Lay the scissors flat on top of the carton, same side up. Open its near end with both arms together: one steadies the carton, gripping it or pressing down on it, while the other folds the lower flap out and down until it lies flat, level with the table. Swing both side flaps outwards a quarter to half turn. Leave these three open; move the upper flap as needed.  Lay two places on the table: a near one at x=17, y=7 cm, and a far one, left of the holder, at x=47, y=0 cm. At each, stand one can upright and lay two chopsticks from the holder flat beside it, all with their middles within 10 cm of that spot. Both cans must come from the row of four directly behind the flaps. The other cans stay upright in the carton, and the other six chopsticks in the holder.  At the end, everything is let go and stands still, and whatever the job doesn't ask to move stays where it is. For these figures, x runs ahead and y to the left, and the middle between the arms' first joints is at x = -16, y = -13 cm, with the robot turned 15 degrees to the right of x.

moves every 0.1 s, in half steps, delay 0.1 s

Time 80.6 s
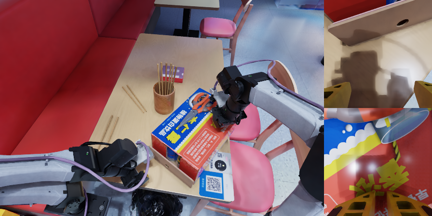C550 R555646349493598520595501531012 L481668316549582529548502413067

R494532501 L504508500493584489500
R494532501 L510500505496584482500
R494532501 L515490513500582476500
R494532501 L517486515503580470500
R494532501 L518482519505578465493
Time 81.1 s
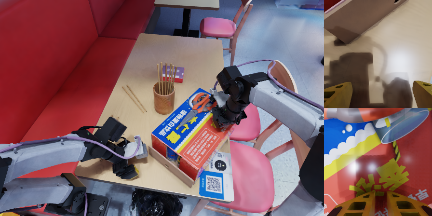C550 R555646349493598520595501531012 L477672322556583503514494401066

R494532501 L514486519505574465493
R494532501 L510488517505572467494
R494532501 L506488518503570466500
R494532501 L513496513501566466500
R494532501 L521504508497562464500
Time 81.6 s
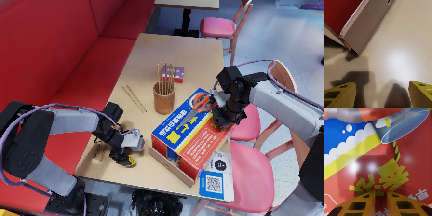C550 R555646349493598520595501531012 L476672331561577482476496403057

R494532501 L532510495495550464500
R494532501 L539512489491536467500
R494532501 L531502485492522473500
R494532501 L525494486492512477500
R494532501 L517488486492506481500
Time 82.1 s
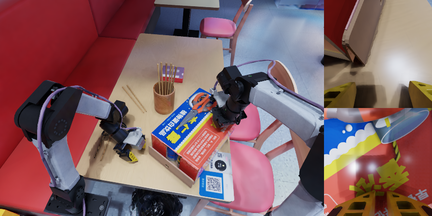C550 R555646349493598520595501531012 L479676333563570468456499410057

R494532501 L515490485491504485500
R494532501 L513492487491502487500
R494532501 L513492487491502487500
R494532501 L511492487491502489500
R494532501 L509494491493500491500
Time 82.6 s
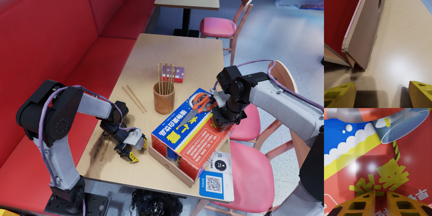C550 R555646349493598520595501531012 L480676332566567466454500411057

R494532501 L505494493495500494500
R494532501 L504496498
R494532501
R494532501
R494532501
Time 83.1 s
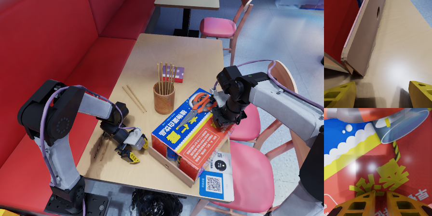C550 R555646349493598520595501531012 L481675331568564464454499411057

R494532501
R494532501 L506510501
R494532501 L514516503
R494532501 L512514505
R494532501 L509510509
R494532501 L503504512
R494532501 L503502512
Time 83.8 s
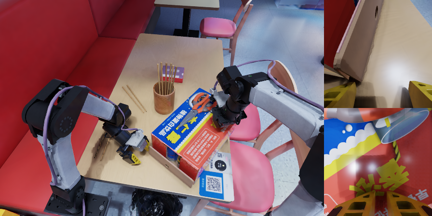C550 R555646349493598520595501531012 L483676330567564463453498412057

R494532501 L507502505
R494532501 L512502501
R494532501 L516502495
R494532501 L517500486
R494532501 L510498481
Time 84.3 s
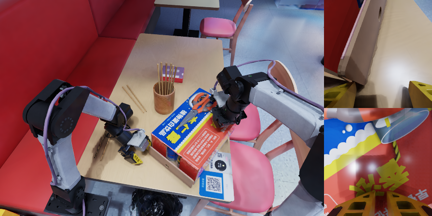C550 R555646349493598520595501531012 L484677330567565464454498411057

R494532501 L510494477
R494532501 L506486477
R494532501 L504482476
R494532501 L504484478504502496500
R494532501 L505486486504502496500
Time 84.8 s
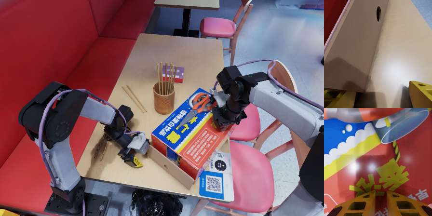C550 R555646349493598520595501531012 L484677327566566464455497411057

R494532501 L505490492501502494500
R494532501 L505490493503502494500
R494532501 L505490493503502494500
R494532501 L505490493503502494500
R494532501 L505490493
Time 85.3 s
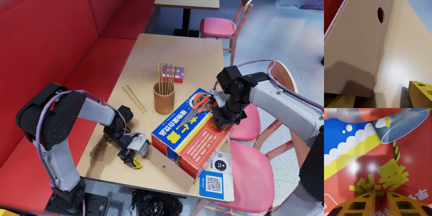C550 R555646349493598520595501531012 L484676326567566465455497411057

R494532501 L506492495
R494532501 L504494498
R494532501 L504496498
R494532501 L504498498
R494532501 L504498498
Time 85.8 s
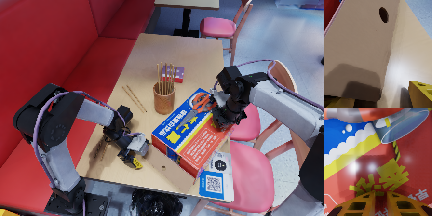C550 R555646349493598520595501531012 L485676326567565465455499411057

R494532501 L504498498
R494532501 L504496502500502498495
R494532501 L505496506500502498495
R494532501 L505496508498502498495
R494532501 L507496507498502500495
R494532501 L507496509496500500495
R494532501 L505498510496500500495
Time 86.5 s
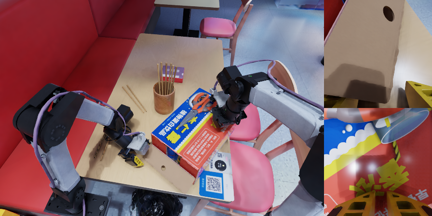C550 R555646349493598520595501531012 L485675327568565466455501411048

R494532501 L505500512496500502495
R494532501 L503502512494500503495
R494532501 L503504514494500503495
R494532501 L503504516496500502495
R494532501 L503504514496500502495
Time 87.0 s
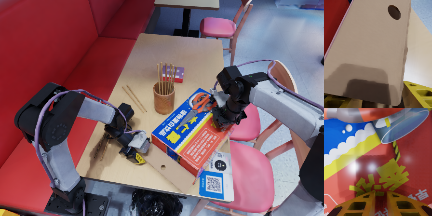C550 R555646349493598520595501531012 L486674328568565465454500411039

R494534501 L503506512498500500495
R494532501 L503504514498498500495
R494532501 L503504514500498500495
R494532501 L503502512500498500495
R494532501 L503500512500498500495
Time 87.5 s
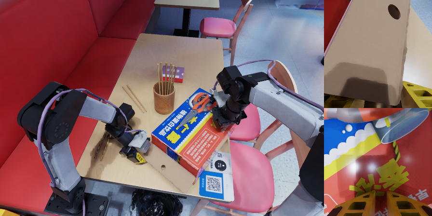C550 R555646349493598520595501531012 L486675328567565464454499411036

R494534501 L503500512500498500508
R494532501 L503498512
R494532501 L503498512
R494532501 L503498512
R494532501 L503498510
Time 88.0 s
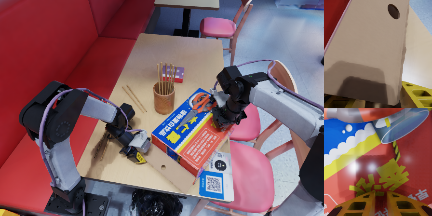C550 R555646349493598520595501531012 L486675328567565463454497411034

R494532501 L503498512
R494532501 L503498512504500498507
R494532501 L503498510
R494532501 L503498510
R494532501 L503496510
R494532501 L503496508
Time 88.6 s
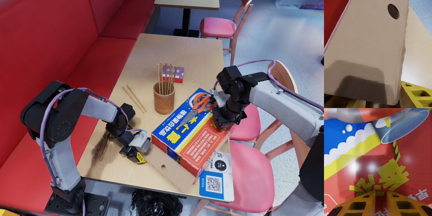C550 R555646349493598520595501531012 L486675328566565462454496411033

R494532501 L500498502506500497507
R494532501 L498498496
R494532501 L493500491
R494532501 L489502485
R494532501 L484504479
R494532501 L477504472
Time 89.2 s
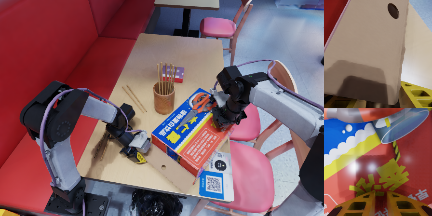C550 R555646349493598520595501531012 L486676329567565464454499411032

R494532501 L473504464
R494532501 L468504459
R494532501 L466506453494500503500
R494532501 L463508449492502505507
R494532501 L461510445491502507500
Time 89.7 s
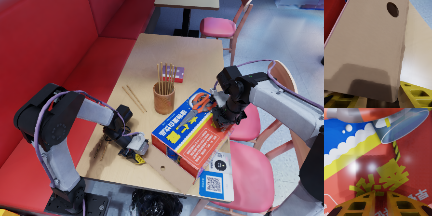C550 R555646349493598520595501531012 L484676327569564468455504411031

R494532501 L459510443489502507500
R494532501 L457508442489502507500
R494532501 L457508440489502507507
R494532501 L461512443487502509500
R494532501 L468510451487502509500
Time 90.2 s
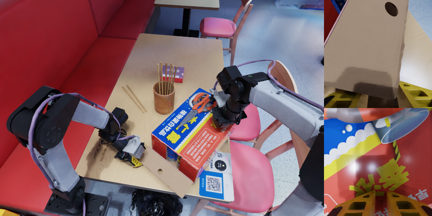C550 R555646349493598520595501531012 L481676324570564468455505411030

R494532501 L472506456487502509500
R494532501 L472506456487502509500
R494532501 L472506456487502509500
R494532501 L472506456487502509500
R494532501 L476506460489502509500
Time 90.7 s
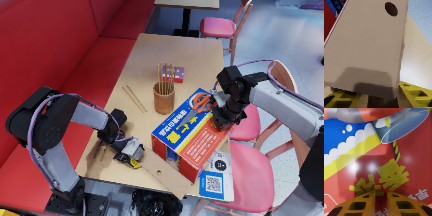C550 R555646349493598520595501531012 L480677323570564467455504411030

R494532501 L483502467491502507500
R494532501 L490498475492502505500
R494532501 L492496479492502503500
R494532501 L494496480490502503500
R494532501 L494498480490502501500
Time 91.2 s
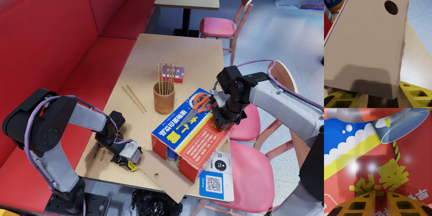C550 R555646349493598520595501531012 L479677321568566467454503411030

R494532501 L496498480490502501500
R494532501 L496498482492500501500
R494532501 L496498482490500501500
R494532501 L496498482492500501500
R494532501 L499500484492500501500
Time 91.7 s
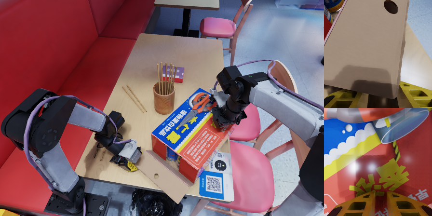C550 R555646349493598520595501531012 L478677321568565467454502411029

R494532501 L501502488492500501500
R494532501 L501504492494500503507
R494532501 L501504492
R494532501 L497504492489498509500
R494532501 L493504493483498518500
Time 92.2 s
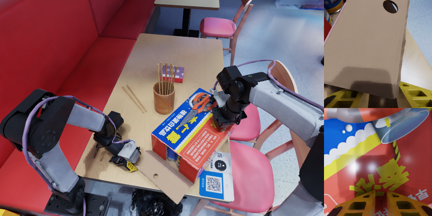C550 R555646349493598520595501531012 L477676320568565466455501411028

R494532501 L491502489478498522500
R494532501 L487502485474500526500
R494532501 L484504481472500527507
R494532501 L482504479470500529500
R494532501 L480506480471502531500
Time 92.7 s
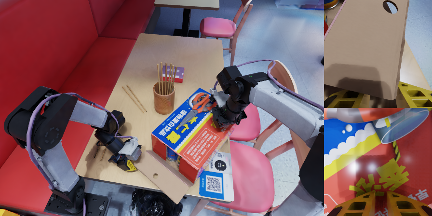C550 R555646349493598520595501531012 L476675318562566458457484411025

R494532501 L480504480473502531500
R494532501 L479506488475502532500
R494532501 L478508496479500534500
R494532501 L476510502481502534500
R494532501 L476512502481502536500
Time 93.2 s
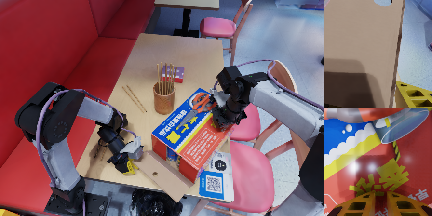C550 R555646349493598520595501531012 L476673313555562444458462417025

R494532501 L474512502481504536500
R494532501 L474514504483504536500
R494532501 L476516506491504529500
R494532501 L479516508498504522500
R494532501 L479518510504504518500
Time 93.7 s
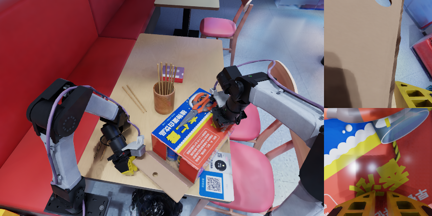C550 R555646349493598520595501531012 L475672312549559436463447423025

R494532501 L481518512505506516500
R494532501 L481520514507506515500
R494532501 L483520516507506515500
R494532501 L485518513507504513500
R494532501 L487516511507504509500
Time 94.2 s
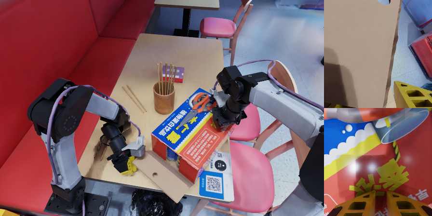C550 R555646349493598520595501531012 L473673313545561435465446424025

R494532501 L491512507505502506500
R494532501 L497508506
R494532501 L501504506
R494532501 L503502506
R494532501 L502500504
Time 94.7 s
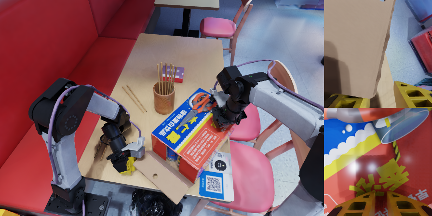C550 R555646349493598520595501531012 L472674313542564435465446424025

R494532501
R494532501
R494532501
R494532501 L511492511505500493517
R494532501 L522486522511500485517
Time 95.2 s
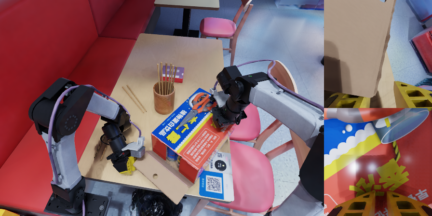C550 R555646349493598520595501531012 L473674314542564436465447423036

R494532501 L529486530514500481512
R494532501 L533486531518500478500
R494532501 L533490529518500478500
R494532501 L533490529520500478500
R494532501 L528490526516500480495
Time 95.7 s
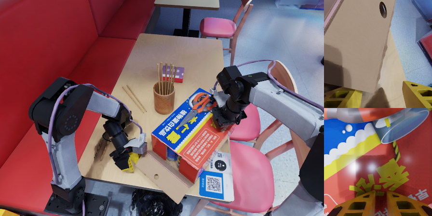C550 R555646349493598520595501531012 L476674319547566441463455419043

R494532501 L524490520513500485495
R494532501 L522490516509502487494
R494532501 L519490512507502489494
R494532501 L517492511505502490494
R494532501 L515496509503502492494
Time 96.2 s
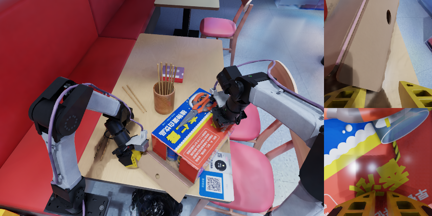C550 R555646349493598520595501531012 L478674322550567445461460417033

R494532501 L514496505501502492494
R494532501 L512496503501502494494
R494532501 L510496499499502494494
R494532501 L510496497499502494494
R494532501 L510496497499502494494
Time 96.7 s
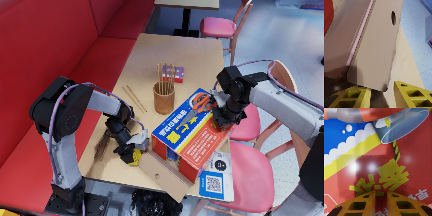C550 R555646349493598520595501531012 L478674323550567446461462416023

R494532501 L510496495497502494494
R494532501 L508496495497502494494
R494532501 L507496493497500494494
R494532501 L505496492498500496494
R494532501 L505494492496500496494
